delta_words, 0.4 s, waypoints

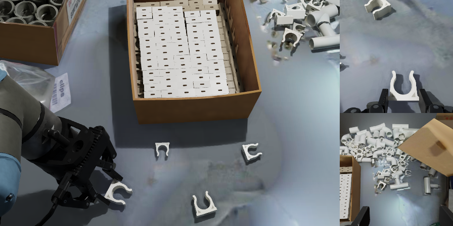R 350 276 379, -2 87 50, 100 0 2, 87. L -105 697 188, 46 86 -20, -42 1 -91, 42. Camera 718, 0 90 43, 100 0 0

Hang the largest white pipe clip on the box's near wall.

L up 2 tipaway 0 close 42
